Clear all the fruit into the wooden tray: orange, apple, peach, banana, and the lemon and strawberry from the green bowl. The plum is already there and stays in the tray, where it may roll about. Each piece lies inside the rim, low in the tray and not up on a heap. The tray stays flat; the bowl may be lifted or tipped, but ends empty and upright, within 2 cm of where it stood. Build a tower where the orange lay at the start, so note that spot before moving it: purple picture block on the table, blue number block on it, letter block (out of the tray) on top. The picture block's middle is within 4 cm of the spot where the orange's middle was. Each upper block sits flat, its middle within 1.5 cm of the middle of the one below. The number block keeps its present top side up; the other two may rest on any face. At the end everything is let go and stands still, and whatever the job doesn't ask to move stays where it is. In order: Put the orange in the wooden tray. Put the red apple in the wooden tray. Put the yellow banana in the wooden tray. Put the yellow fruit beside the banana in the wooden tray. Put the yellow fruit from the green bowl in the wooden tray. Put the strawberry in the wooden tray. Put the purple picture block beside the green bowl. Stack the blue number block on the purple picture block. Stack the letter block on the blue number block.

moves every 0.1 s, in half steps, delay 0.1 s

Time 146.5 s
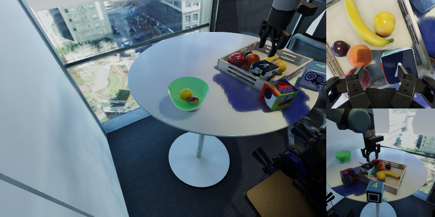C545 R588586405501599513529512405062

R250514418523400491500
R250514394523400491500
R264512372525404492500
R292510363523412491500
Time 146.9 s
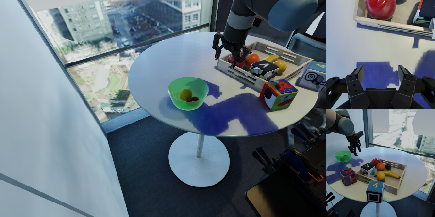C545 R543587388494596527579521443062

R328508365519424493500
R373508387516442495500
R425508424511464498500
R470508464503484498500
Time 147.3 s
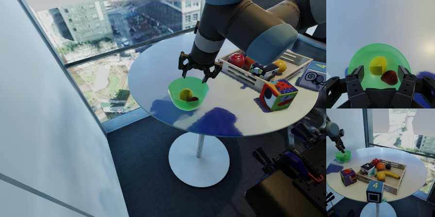C545 R517587367484593534595524481062

R494508490
R502508499
R502508499
R502506499
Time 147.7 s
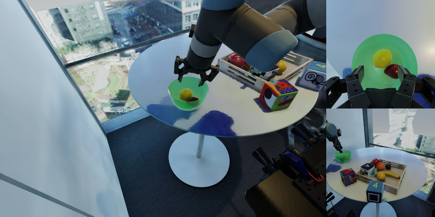C545 R516587366484593534596523483062

R502506499
R500506500
R501504502
hold
hold
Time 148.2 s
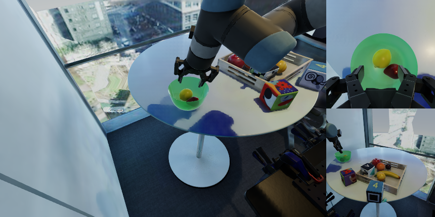C545 R516588366484593533596523483062

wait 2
R498504504491490493500
R494506510482482485500
R492516514482482485500
R494522513490490492500
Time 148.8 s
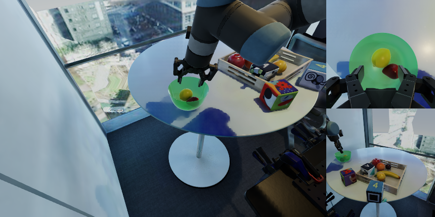C545 R515589367488596525598515489062

R496530509
R496528509
R496530509
R496530509
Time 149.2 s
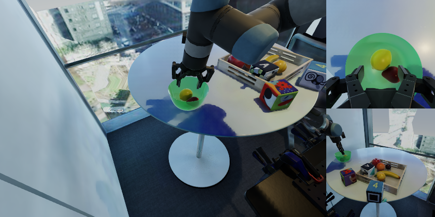C545 R515594368489597524599514490062

R496530509
R498530508
R498532508
R497532506
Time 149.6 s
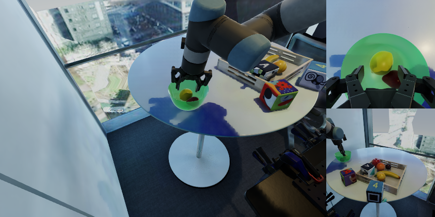C545 R514599370489597524599514490062

R497532506
R497532506
R498532508
R498532508
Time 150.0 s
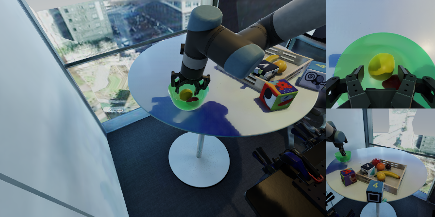C545 R513605371489597524599514490062

R497526506
R499522505
R499510503500500500460
R500502500500500500460
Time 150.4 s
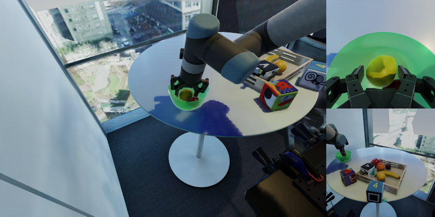C545 R513609372489597524599514490059

R499498498500500500460
R500496500500500500460
R499494498500500500460
R501490497500500500460
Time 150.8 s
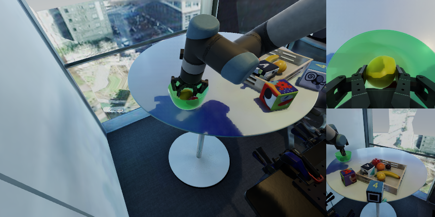C545 R513609372489597523599514490048

R501482497500502500460
R501476497
R502458492
R505442488
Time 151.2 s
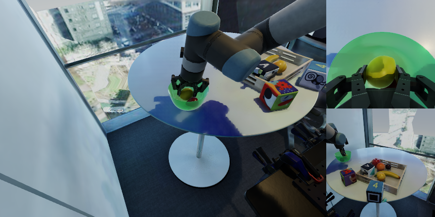C545 R514606371489597523599513489048

R506420483
R508410482
R512406493498508501490
R517408506496518500490
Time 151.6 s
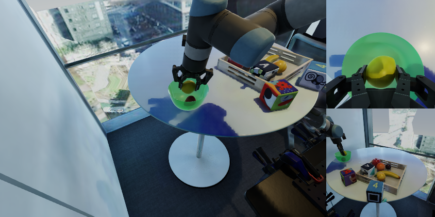C545 R516591368490597522598513489048

R531418526494524501490
R543424537494524501490
R532454530498514501490
R513476513
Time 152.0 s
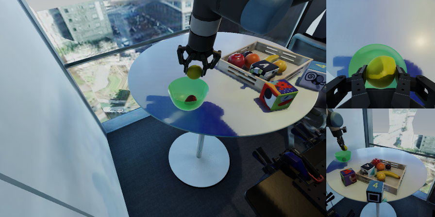C545 R522579373492598520596512475047

R498494501
R500494500
R500494500
R500494500
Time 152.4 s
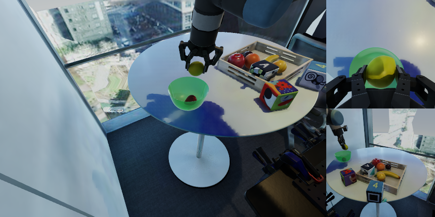C545 R522579373492598520596513475047

R498496501
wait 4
R509500516498504501490
R535506559495512499490
R574512621492524498490
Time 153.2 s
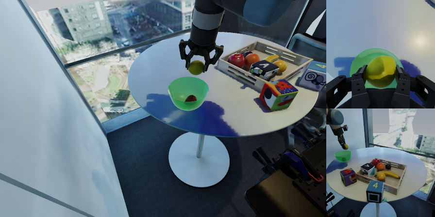C545 R524578376493598520595513472047

R620522676489536497490
R668530710486546496490
R711538719483554498490
R646528641487536498490
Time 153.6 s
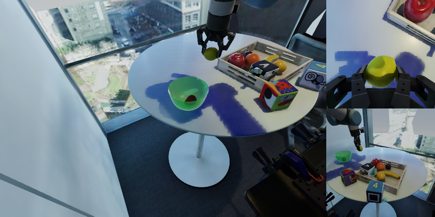C545 R551582411499599513585508447047

R668530631488536500490
R700536631487540501490
R679532615489536502490
R671532590489532502490
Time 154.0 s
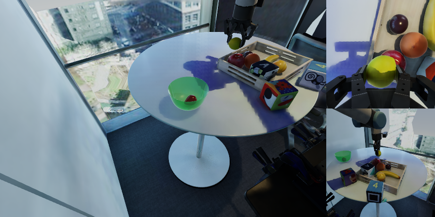C545 R585587435501600506569503428047

R671532573490530503490
R706536581489536504490
R633526545492524502490
R560514518496510500490
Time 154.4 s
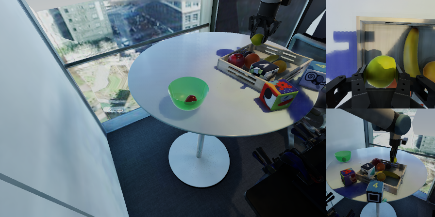C545 R613591447500600501555500417047

R516508504
R504508500
R503508501
R503508501
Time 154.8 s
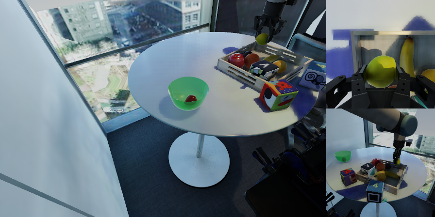C545 R615592447500600500554500416047

R502506499
hold
hold
hold
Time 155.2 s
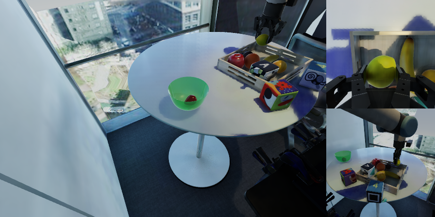C545 R615592447500600500554500416047

hold
R500510500
R502520499
R501528497
R501528497
R499528498
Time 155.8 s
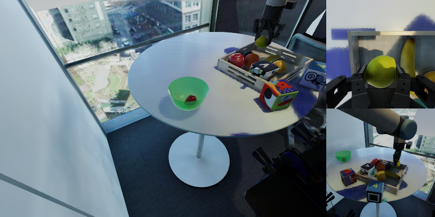C545 R615596447500600500554500416047

R499530498
R499530498
R499530498
R500528500
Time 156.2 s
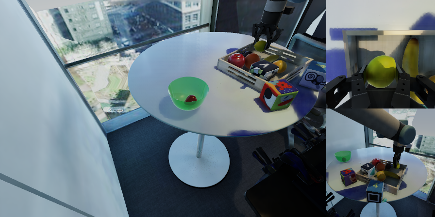C545 R615601447500600500554500416047

R500530500
R499526498
R499524498
R499516498
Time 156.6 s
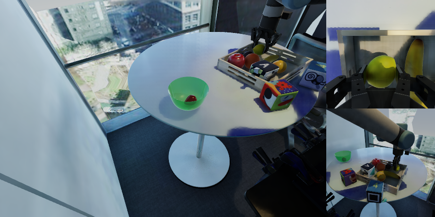C545 R615606447500600500554500416047

R500514500
R499506498500500500514
R499504498500500500513
R499500498500500500513
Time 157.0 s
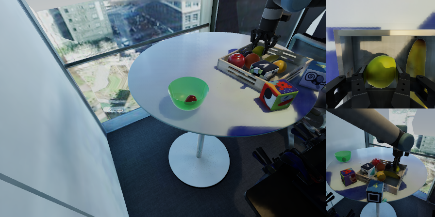C545 R615607447500600500554500416053

R500498500500500500507
R499492498
R500484500
R500460500
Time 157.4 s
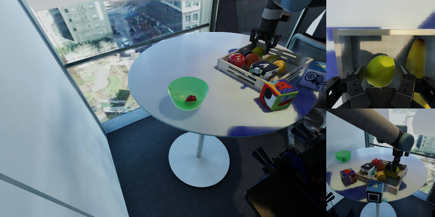C545 R615607446500600499554499416060

R499440503
R497424499502496499496
R495422499502492499500
R481426488501486497500
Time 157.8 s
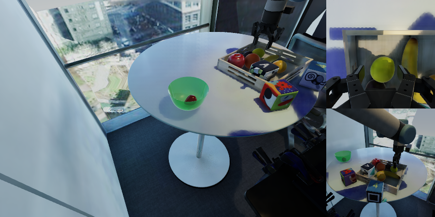C545 R615596446500600499556499417056

R469432479499484498500
R473456481499488498500
R488476491
R498492501
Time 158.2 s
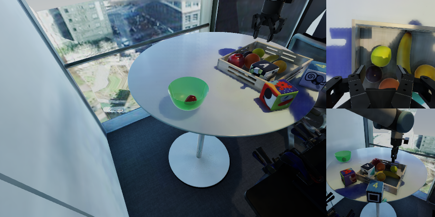C545 R611589443501600498562498421056

R498492501
R498492501
R498494501
R498496501
hold
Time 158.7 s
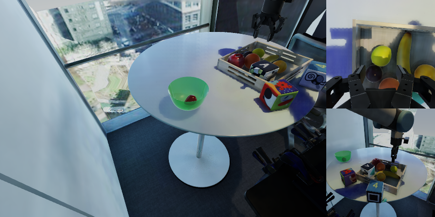C545 R611588443501600499562498421056

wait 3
R480498493500496500500
R424500477499488498500
R347502446498476497500
R278504408495464496500
R238506367494456494500
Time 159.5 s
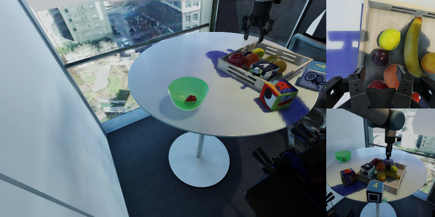C545 R588588435503600498571496430056

R325504404495470496500
R321506378497468495500
R307506342496462493500
R330506357497466495500
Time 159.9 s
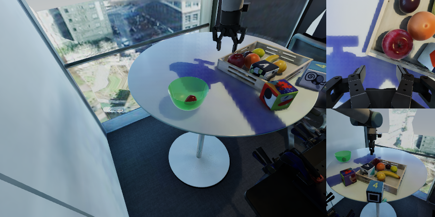C545 R550588412507600497586492449056

R352506351498466492500
R361506336499466494500
R336506288498456492500
R384506327499468494500
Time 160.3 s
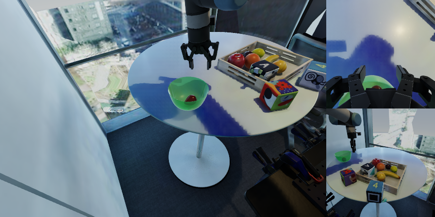C545 R522589381512599498595488471056

R433504386500480496500
R474504448499492498500
R497502488
R502504499
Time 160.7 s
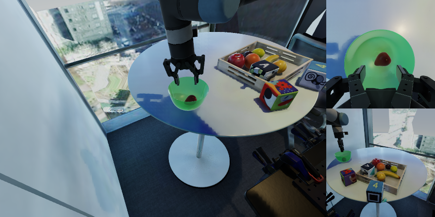C545 R514589367513599499597487479056

R502504499
R502504499
R502504499
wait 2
R502512496497486499500
R505522492496470500500
R507532491495464499500
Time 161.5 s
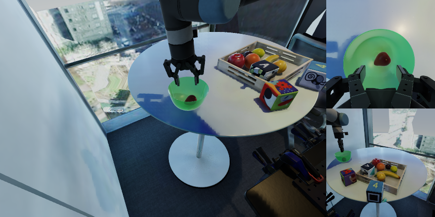C545 R514591367514599499598486487056

R505534492496468500500
R504532495497478499500
R504534495497482499500
R505534497499490498500
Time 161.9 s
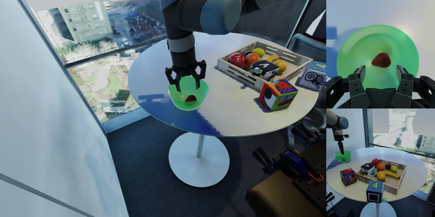C545 R515596366514599499599486503056

R505536497
R505534497
R504536500
R504536500
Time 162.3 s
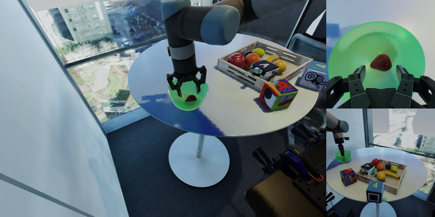C545 R516602365514599499599486505056

R505536501
R506536499
R507536500
R504530500
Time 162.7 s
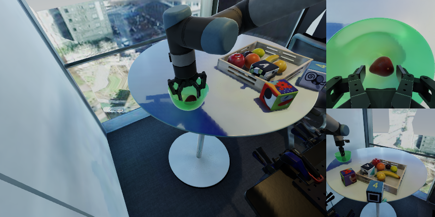C545 R516607365514599499599486505056

R505524501
R503512501500500500460
R503506501500500500460
R500500500500500500460
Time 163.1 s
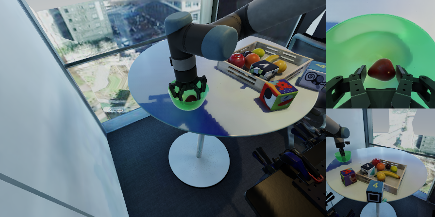C545 R517610365514599499599486505048

R500498500499500498460
R500496500499500498460
R500494500500500500460
R498488501
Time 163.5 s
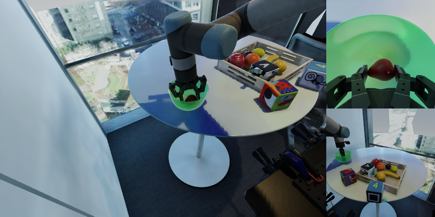C545 R517609365514599499599486505048

R497480502
R494458501
R491442501
R492418502501506502490
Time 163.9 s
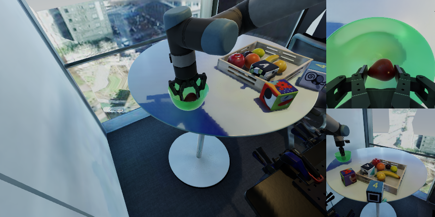C545 R516604365514599499599486505048

R493406504501510502490
R510398508502522503490
R524400514502528503490
R545408522503532505490
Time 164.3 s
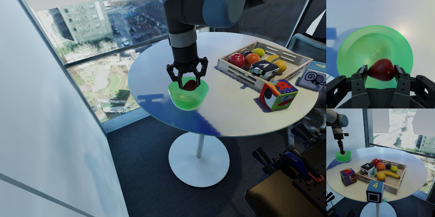C545 R518587366513599498599487494048

R553414527502528503490
R565424531502524503490
R568428532502524503490
R545454522504514502490
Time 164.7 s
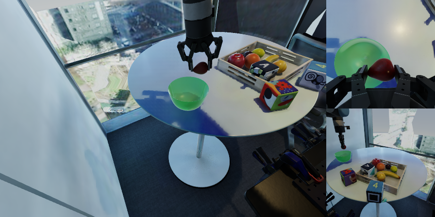C545 R528573371510599497597489478048

R519478509503506501490
hold
hold
hold
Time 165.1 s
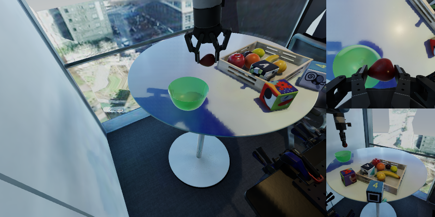C545 R531571373510599498596490475048

R512502512500504500490
R541512546499512503490
R588524590499522503490
R638540628500534504490
R685550649502542503490
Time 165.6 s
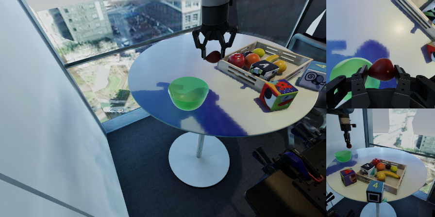C545 R544574386508600497593491464048

R727558652503548505490
R757562641503550505490
R775564616502552508490
R777562588504552507490
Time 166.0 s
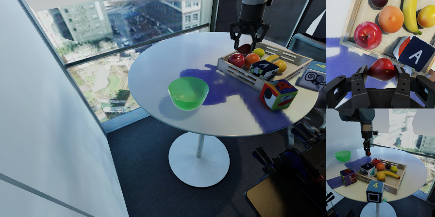C545 R588584412503600498577496437048

R761556557503548505490
R728548533504540502490
R676538515502530503490
R610528502501520502490
